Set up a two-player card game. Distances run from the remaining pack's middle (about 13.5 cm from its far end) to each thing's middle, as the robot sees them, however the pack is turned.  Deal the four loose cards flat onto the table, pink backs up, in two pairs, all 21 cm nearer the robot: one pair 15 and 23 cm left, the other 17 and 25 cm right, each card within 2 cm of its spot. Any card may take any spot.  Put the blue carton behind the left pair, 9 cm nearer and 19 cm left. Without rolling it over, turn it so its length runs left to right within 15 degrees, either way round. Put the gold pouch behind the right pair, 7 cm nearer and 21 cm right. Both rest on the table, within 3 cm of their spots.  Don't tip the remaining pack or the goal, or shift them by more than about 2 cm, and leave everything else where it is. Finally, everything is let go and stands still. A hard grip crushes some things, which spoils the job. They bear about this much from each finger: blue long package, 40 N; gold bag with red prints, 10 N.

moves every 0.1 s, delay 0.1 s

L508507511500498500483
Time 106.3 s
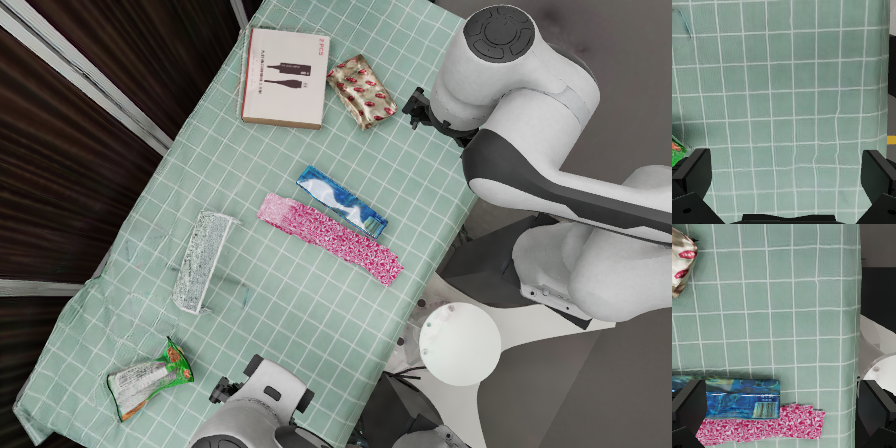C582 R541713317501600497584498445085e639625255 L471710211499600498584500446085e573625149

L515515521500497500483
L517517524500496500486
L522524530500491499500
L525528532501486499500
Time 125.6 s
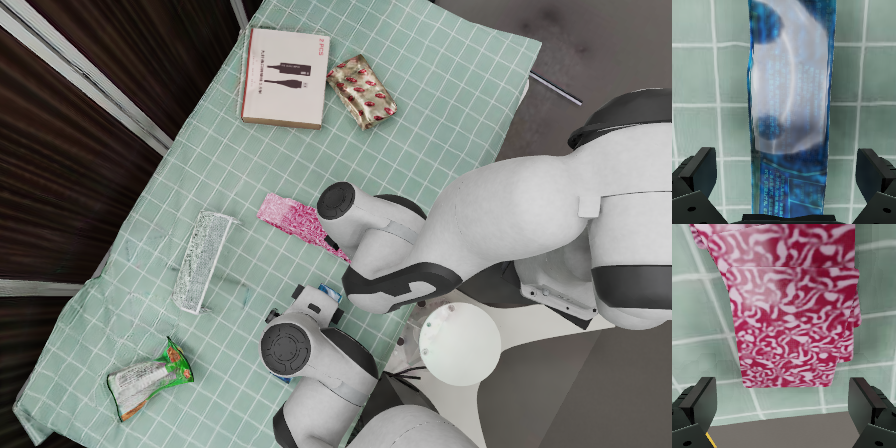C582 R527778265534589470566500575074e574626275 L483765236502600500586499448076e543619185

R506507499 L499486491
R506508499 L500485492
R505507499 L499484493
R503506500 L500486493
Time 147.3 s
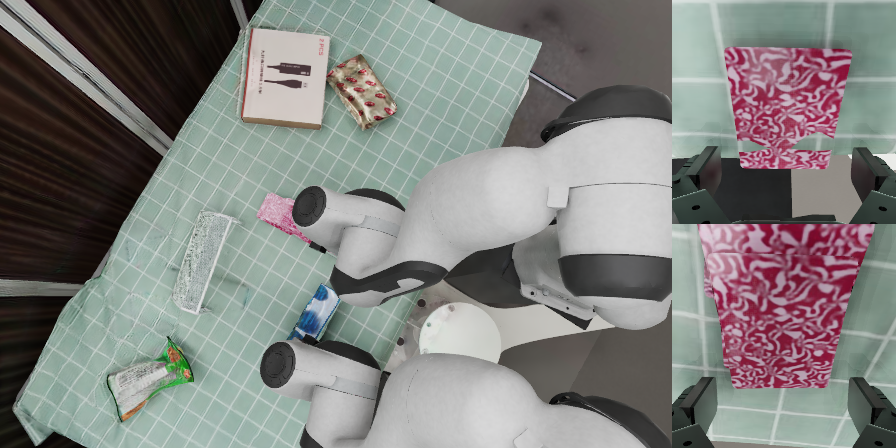C582 R523780273542589482539500592074e568629277 L509780207539589477553499585074e553628207

R499500500501500500475
R499500500501500500475
R499500500501500500476
R499501500501500500490
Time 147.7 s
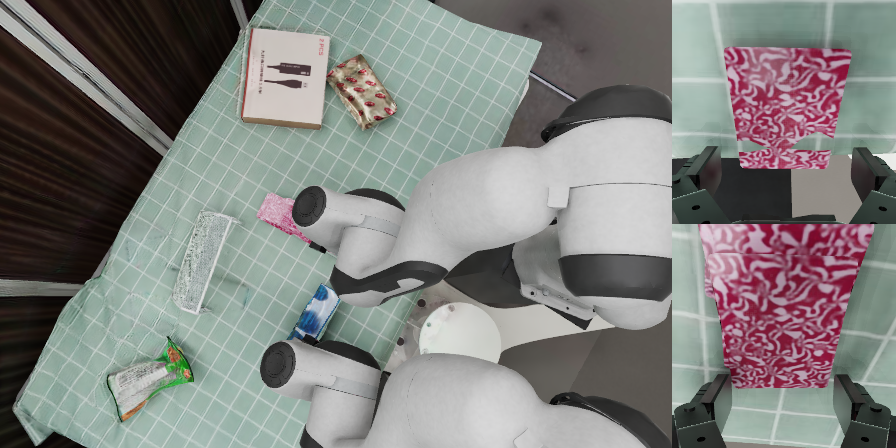C582 R523780273542589482539500592055e568629277 L509780207539589477553499585074e553627207

hold
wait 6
R500496500 L500495500
R500491500 L500490500
R504482503 L500482499
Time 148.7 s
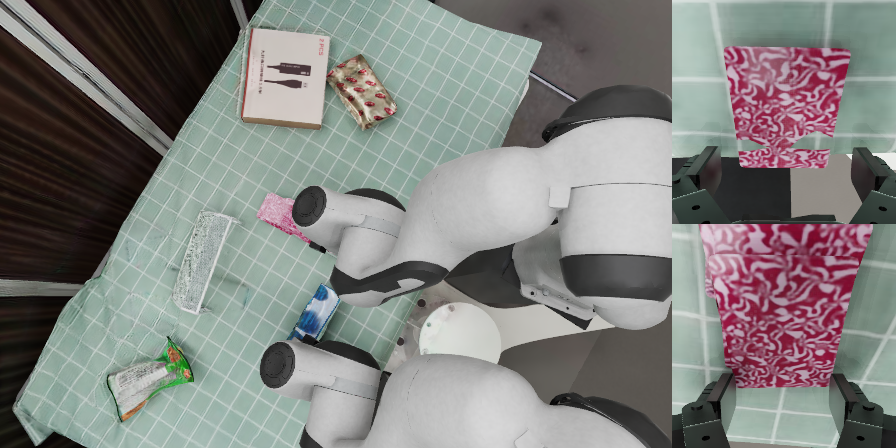C582 R523780273542589482539500592052e568629277 L509779208539589477552499585074e554627206

R508474506 L500476497
R509475506 L500482494
R508479506 L500490491497502501500
R507486505 L500498488496502502500
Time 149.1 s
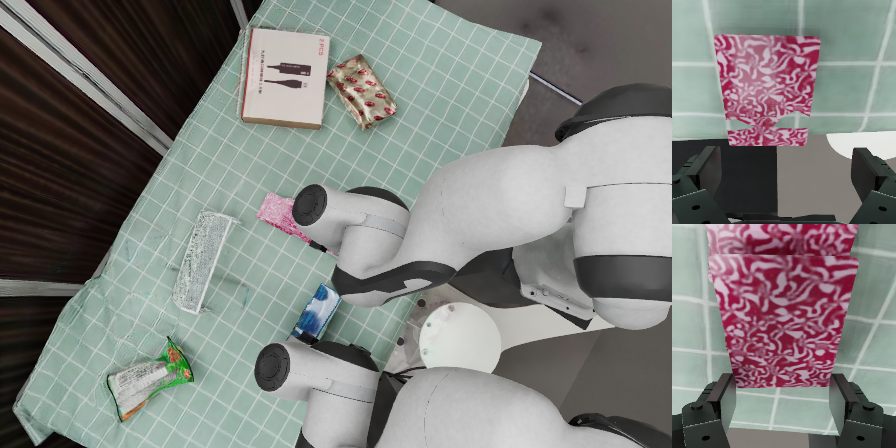C582 R523776273541589482539500592052e571627277 L509773210541589480551496586074e558626202

R506491504 L500501486496502501500e507503504
R505494504 L500501486497501501500
R504495504 L500502487497501500500
R503495503 L500501489
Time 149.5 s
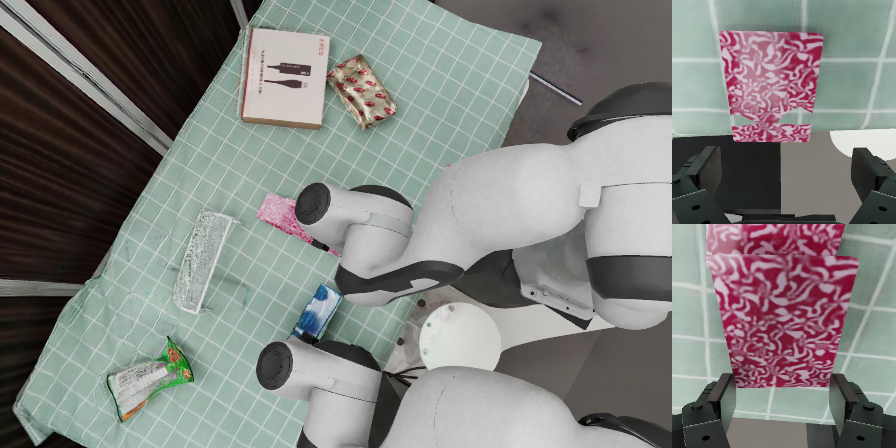C582 R524775273541589483539500592052e573626277 L509773209539589479551498586074e561627202

R502495503 L500501493
R501497502 L500501497
R501498501
hold
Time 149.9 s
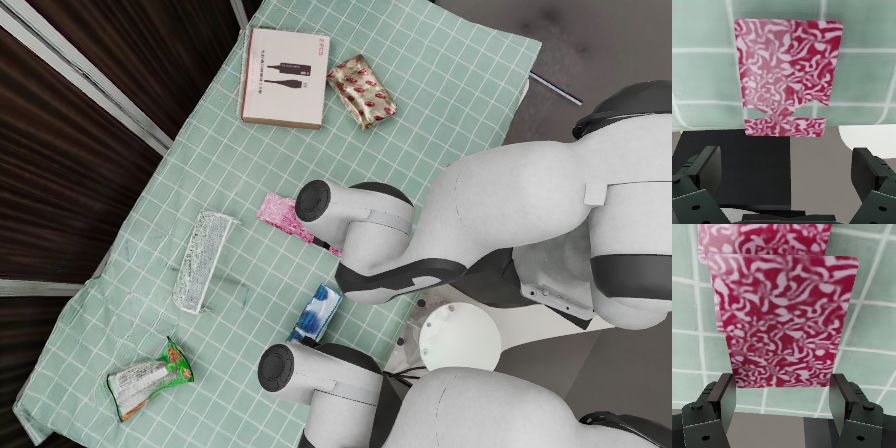C582 R525773274542589483539500592052e574625277 L509773207539589477552499585074e561627202

hold
hold
hold
hold
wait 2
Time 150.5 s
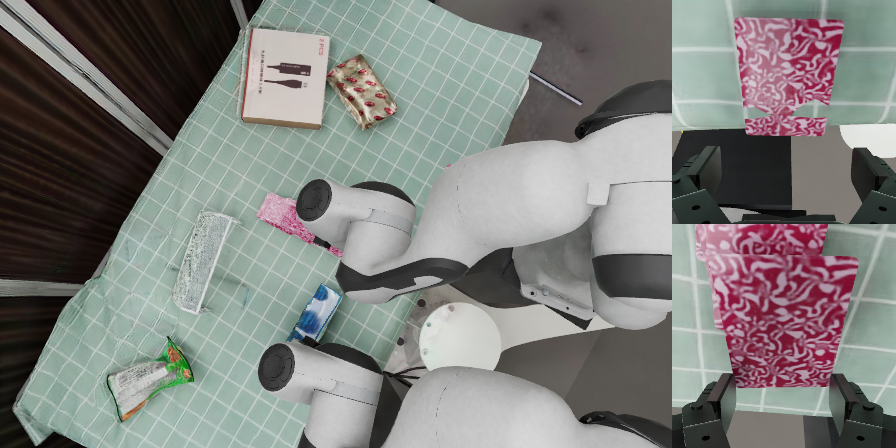C582 R525773274542589483539499592052e575625277 L510773207539589476552500585074e561627202

L499500502
L499500502
L499500502
R507501503500501500477 L502496516
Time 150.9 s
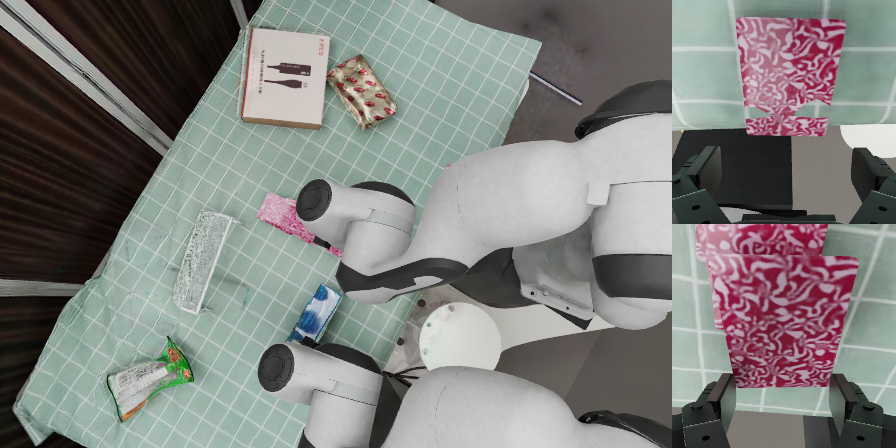C582 R525773274542589483539499592052e575625277 L510773207539589476552500585074e561627202

R516501507 L505492530
R518501508 L507491534
R523500512500502501490 L511489542
R525500514500503502490 L514488545499498500500
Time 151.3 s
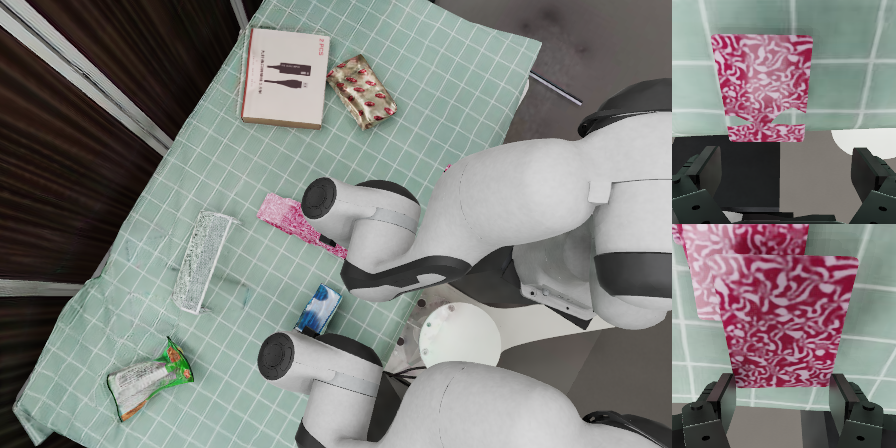C582 R529774275543588482540499592052e576625277 L509772213539589477553499585074e562627202

R529499517500504503490 L516487549499497500500
R523499514499503503490 L514490538500497500500
R524498514499503503490 L514489539500497500500
R524499514499503503490 L515489541500496499500
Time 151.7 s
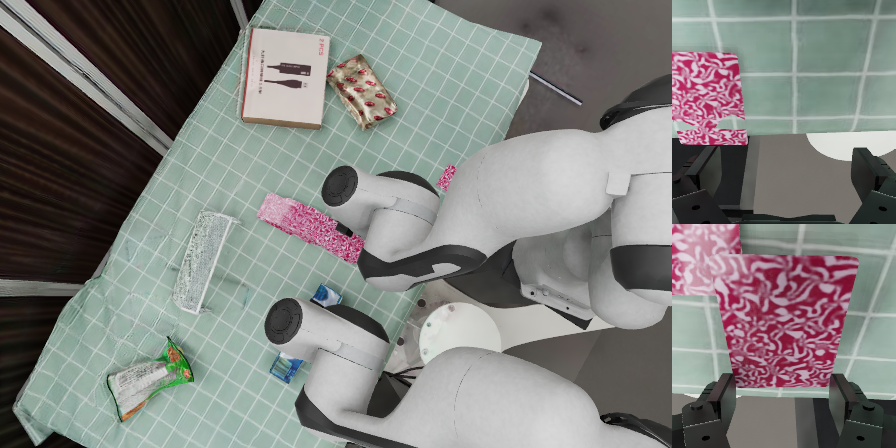C582 R537774279543588481544498590052e580623278 L512769224538589476553500585074e564627202

R527499515499504503490 L517488547500496499500
R521499512499503503490 L515490539501496499500e508504503
R523499512500503503490 L514490542501496499500e506505506
R524499513500503503490 L512491544501495499500
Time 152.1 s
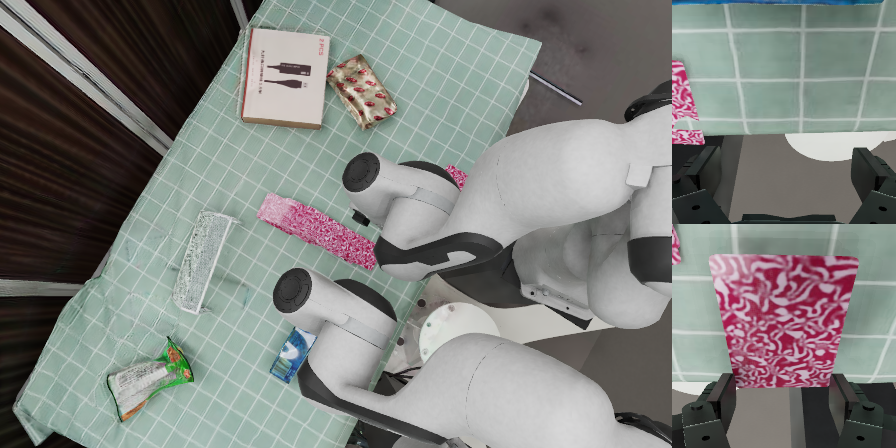C582 R544774283542588478548498588052e584621279 L515766235538589476553501585074e564628202

R528500515500503503490 L512490549501494499500
R522499513499502503490 L509492540501495499500
R522500513499502503490 L506496542501495499500
R521500513500502503490 L503500544500495499500
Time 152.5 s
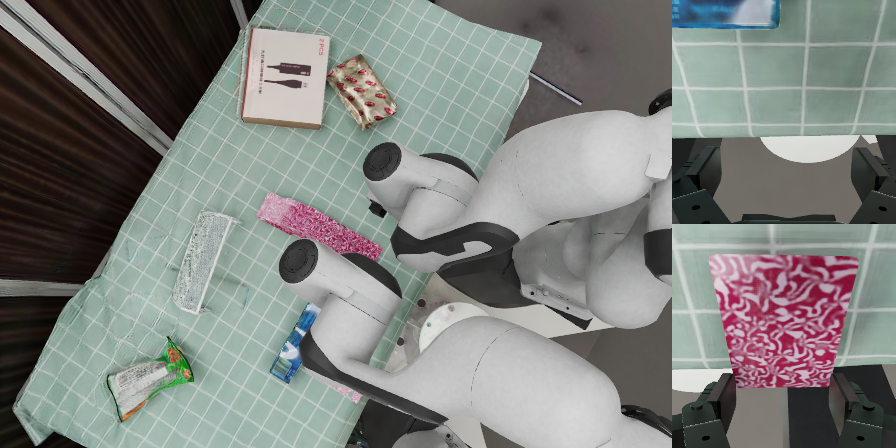C582 R552775286541588477551498586052e588620280 L517764246538589477552500586074e564629205

R524502514500502503490 L501504549500495499500
R518501511500501503490 L501503540500495499500
R515502510499500504490 L497508540500496500500
R512503509499499504490 L494513541499496500500
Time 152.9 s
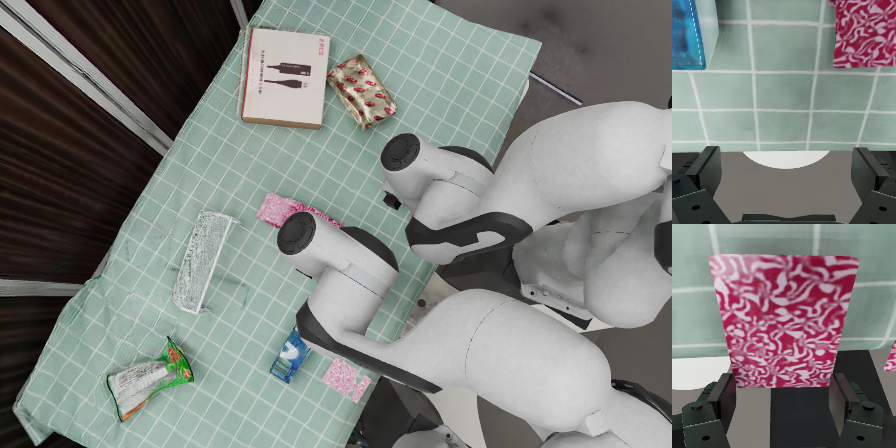C582 R558776289541588476554498584052e591620280 L517765257540589478550499587074e562632211

R511504509500499503490 L492516543499496500500
R509504508 L493515538499497500500
R506504506 L494516533
R503505505 L497515529
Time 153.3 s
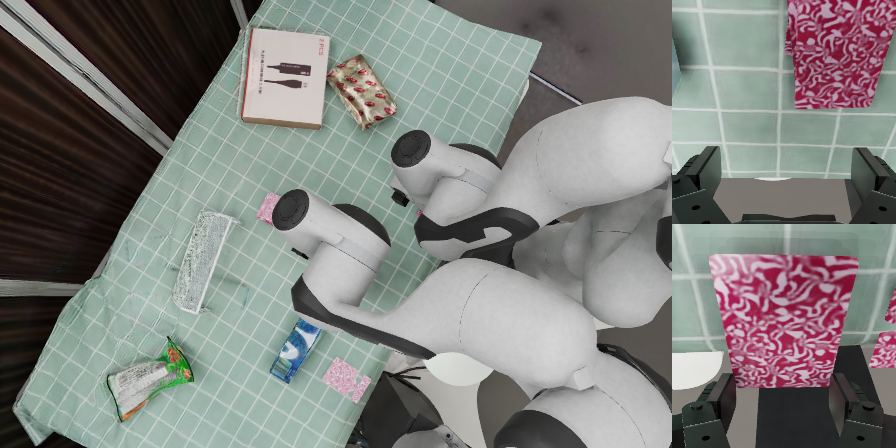C582 R562777291540588476553498585052e592619281 L514769267540589478549500587074e562638219

R501506505499499503490 L499513527
R501506505 L500511525
R501506505 L500508523
R500506505 L501505520502498499500
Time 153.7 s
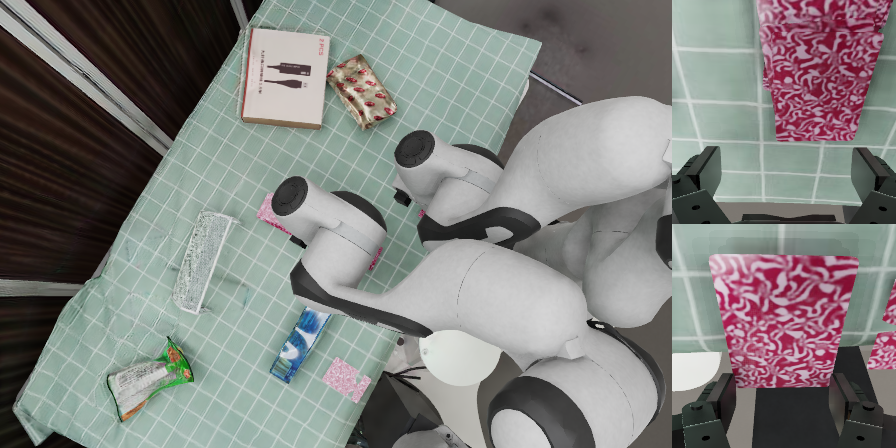C582 R563777291540589477553499585052e592619281 L513773271539589477549502587074e562644225

R500507504 L503505516502498499500
R499508504 L505505513502498498500
R499508504 L507506512502498498500
R499509504 L507507511502498498500
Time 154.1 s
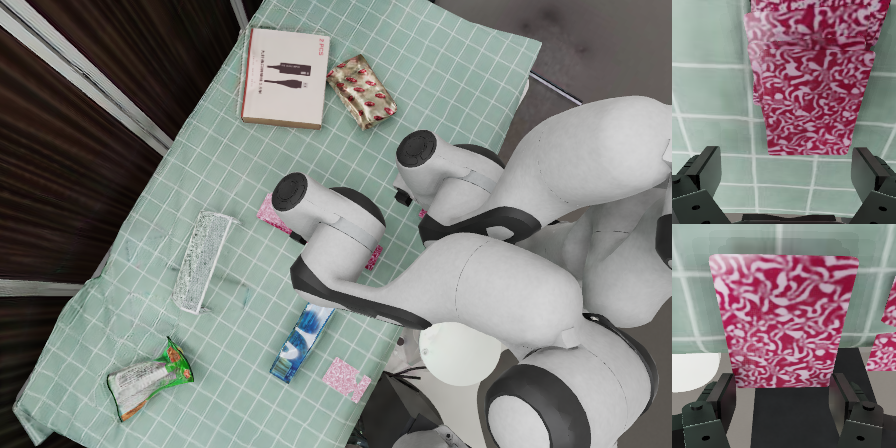C582 R563778291539589477553499585052e592619281 L513775272539589476548502588074e562646227

R499509504 L506505511503498499500
R499509504499500501522 L504503512503498499500
R499509503499500501522 L503500512503499499500e507507504
R500508503499500501522 L502499512503499499500
